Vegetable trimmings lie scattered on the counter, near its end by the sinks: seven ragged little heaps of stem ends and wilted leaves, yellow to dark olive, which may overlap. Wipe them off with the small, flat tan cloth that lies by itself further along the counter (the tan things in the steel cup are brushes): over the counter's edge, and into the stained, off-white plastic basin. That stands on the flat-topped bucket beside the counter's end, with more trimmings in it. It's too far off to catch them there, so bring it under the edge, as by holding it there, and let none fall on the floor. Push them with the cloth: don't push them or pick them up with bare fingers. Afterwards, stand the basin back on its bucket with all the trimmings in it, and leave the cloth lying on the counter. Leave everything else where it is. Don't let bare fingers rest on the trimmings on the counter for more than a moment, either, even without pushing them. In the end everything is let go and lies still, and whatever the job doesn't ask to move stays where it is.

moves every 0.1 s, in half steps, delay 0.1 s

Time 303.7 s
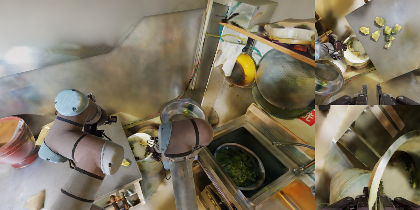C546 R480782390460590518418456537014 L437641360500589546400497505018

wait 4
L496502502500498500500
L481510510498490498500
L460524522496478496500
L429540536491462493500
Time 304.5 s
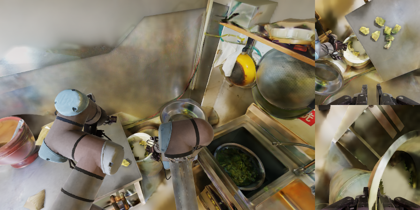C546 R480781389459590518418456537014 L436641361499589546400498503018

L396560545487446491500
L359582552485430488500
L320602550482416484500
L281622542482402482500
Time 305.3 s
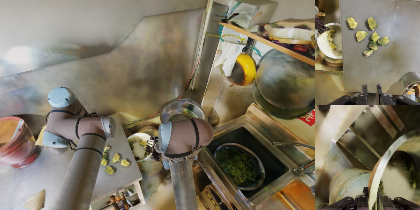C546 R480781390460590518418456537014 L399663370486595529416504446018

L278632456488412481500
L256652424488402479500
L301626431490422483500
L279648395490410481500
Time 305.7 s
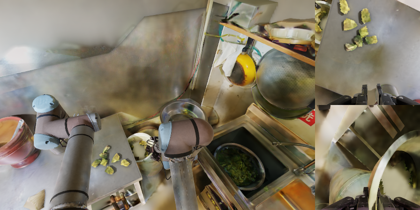C546 R480781390460590518418456537014 L372679364484597518443506418018

L340610417493434487500
L318634381492422483500
L304654344492412481500
L343628366494428485500
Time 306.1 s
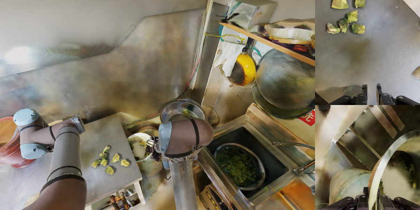C546 R480781389460590518418456537014 L350694352487599510471506404018

L337646335494420483500
L386606374497442486500
L381622346496434484500
L385632325496430484500
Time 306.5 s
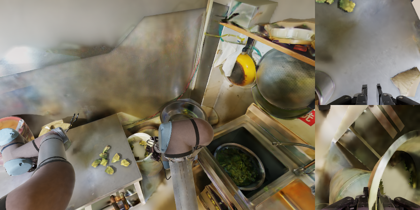C546 R480781389460590518418456537014 L332710335491600504501504400018

L410606357497442488500
L417612344497440486500
L431606351497444488500
L443596359497450488500
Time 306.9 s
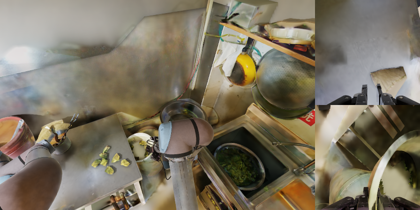C546 R480781389460590518418456537014 L321724316496600501527502404018

L457578386499460490500
L471552423499474494500
L483532454500484496500
L491516477500492498500
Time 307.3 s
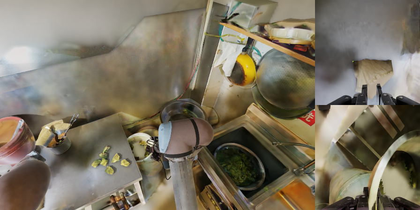C546 R480781389460590518418456537014 L316733303500600500542500409018

L495508489
L498504496
hold
hold
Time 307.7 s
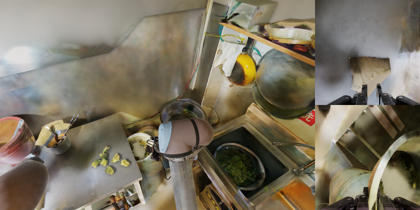C546 R480781389460590518418456537014 L315734302500600500543500410018

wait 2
L503532506
L511594511500504500500
L518626514
L519612512
L515582506
L510546503
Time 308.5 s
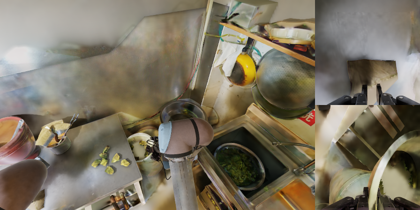C546 R480781389460590518418456537014 L317747303500600500542500409018

L508524501
L506512501
L504506500
L504502500
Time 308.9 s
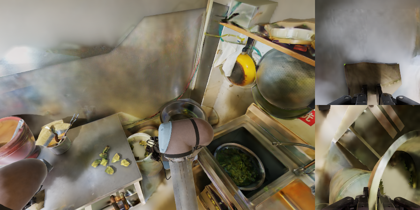C546 R480781389460590518418456537014 L317749303500600500542500409018

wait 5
L498500500
L498502500
L498504500
L498506500
L498508500
L498510500
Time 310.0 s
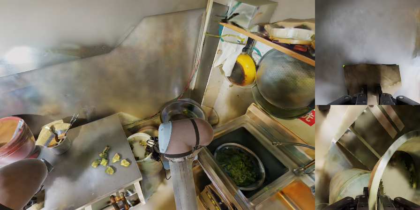C546 R480781389460590518418456537014 L318750303500600500542500409018

L500512500
L500512500
L500512500
L500512500
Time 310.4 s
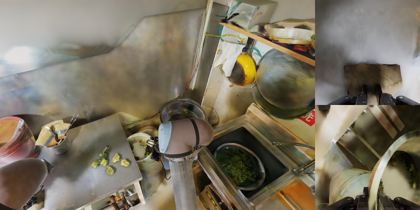C546 R480781389460590518418456537014 L317751303500600500542500409018

L500512500
L500512500
L500512500
L500512500
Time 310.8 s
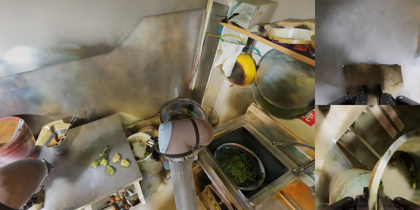C546 R480781389460590518418456537014 L317752304500600500542500409018

L500512498
L500512498
L502514498
L500500500
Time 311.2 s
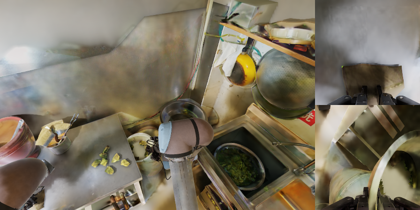C546 R480781389460590518418456537014 L317752304500600500542500409018

hold
hold
L502496500
L500494500
L500496500
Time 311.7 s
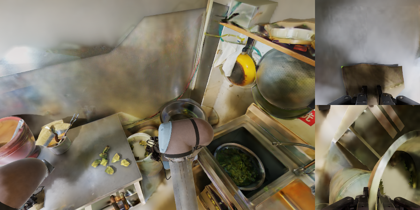C546 R480781389460590518418456537014 L317752304500600500542500409018

L498496500
hold
hold
L507498509
L514500519
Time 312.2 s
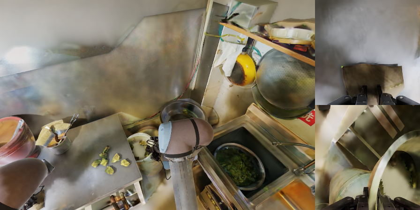C546 R480781389460590518418456537014 L317752304501600500542499409018

L523500526500498502500
L530502531
L534502533
L536502534500496500500
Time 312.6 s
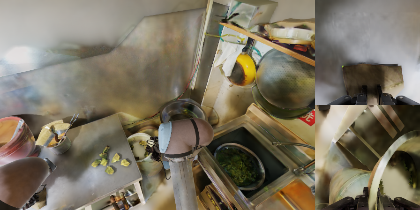C546 R480781390460590518418456537014 L320752307500600500542500409018

L536502534
L536502534
L536502534
L536502534
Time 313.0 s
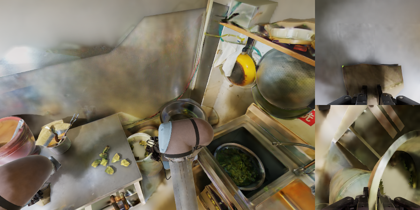C546 R480781389460590518418456537014 L324752311500600500543500410018

L536502534500498500500
L538502536
L538502536500496500500
L536502534
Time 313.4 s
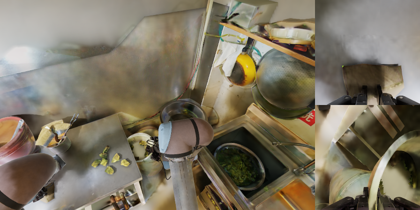C546 R480781390460590518418456537014 L328752315500600500544500410018

L536504534
L536504534
L536502534500496500500
L538502534
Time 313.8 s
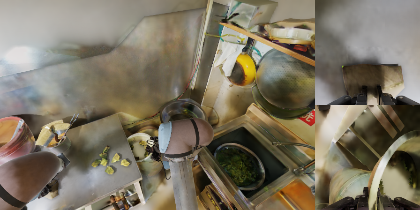C546 R480781390460590518418456537014 L332752319500600500545500411018

L538502534
L538502534
L536502534
L536502534500496500500
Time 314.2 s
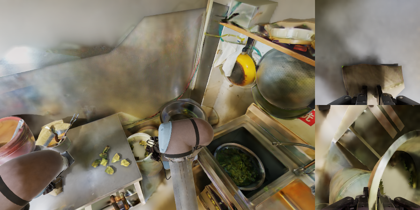C546 R480781390460590518418456537014 L337752324500600500546500411018

L536502534
L536502534
L536502534
L536502536
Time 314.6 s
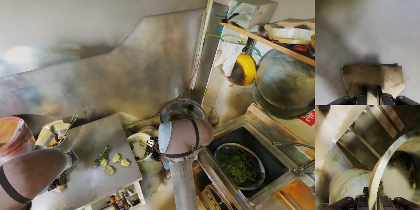C546 R480781390460590518418456537014 L341752328500600500547500412018

L536502536500498500500
L536502534
L536502534500496500500
L536502534
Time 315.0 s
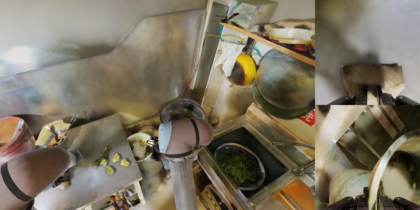C546 R480781390460590518418456537014 L345752332500600500548500412018

L538502534
L538502534
L538502534500496500500
L536504534
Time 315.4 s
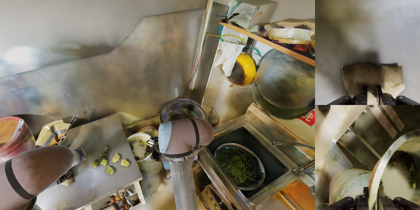C546 R480781390460590518418456537014 L349752336499600500549500413018

L536504534
L536502534
L536502534
L536502534500498498500
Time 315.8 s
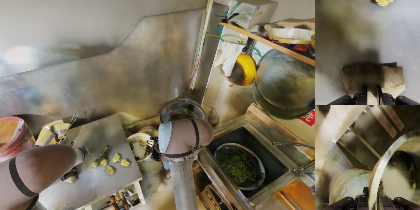C546 R480781390460590518418456537014 L353752341499600500550500413018

L536502534
L536502534500496500500
L538502534
L538502534
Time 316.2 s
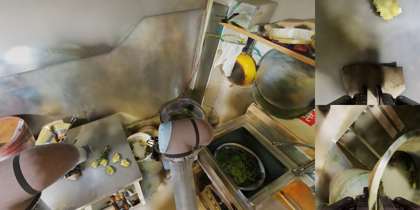C546 R480781389460590518418456537014 L357752345500600500551500414018

L536502534
L536502532
L536502532500498500500
L536502532
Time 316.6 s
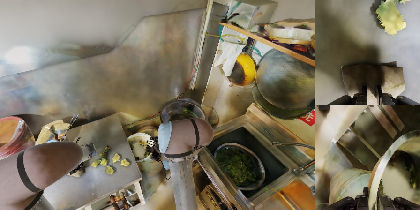C546 R480781389460590518418456537014 L361752349499600500552501414018

L536502534
L536502534
L536502534
L536502534
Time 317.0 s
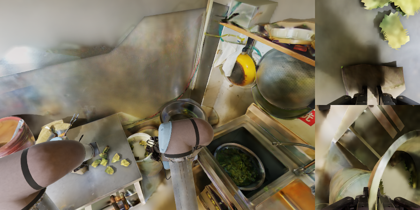C546 R480781389460590518418456537014 L366752353499600500552501415018

L536502534
L538502534500502498500
L538502534
L538504532500504498500
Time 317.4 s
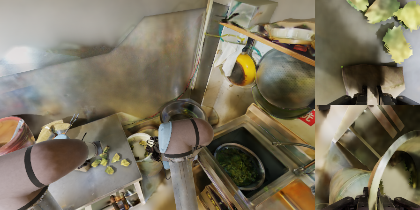C546 R480781389460590518418456537014 L370752357500600501552501415018

L538504532
L538504532498504500500
L538504532498504500500
L538504532498506500500
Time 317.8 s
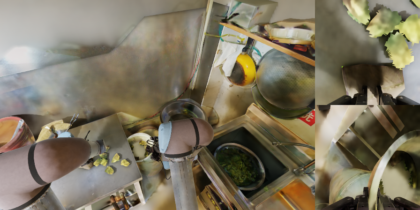C546 R480781389460590518418456537014 L374752362500600500551500414018

L538504532498506500500
L538504532500506500500
L538504534500506500500
L538504534500506500500
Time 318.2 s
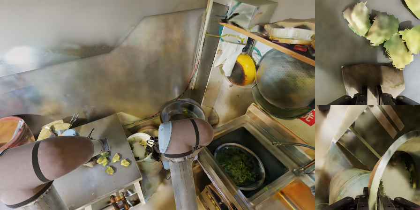C546 R480781389460590518418456537014 L379752365500600500548500413018

L536504532500506500500
L538504532500506500500
L539504530500506500500
L539504530500506500500
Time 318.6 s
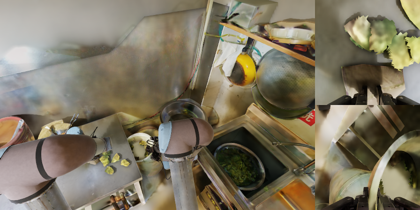C546 R480781389460590518418456537014 L383752369500600500546501411018

L541504528500506500500
L541504528500506500500
L541504528498506500500
L541504528498506500500
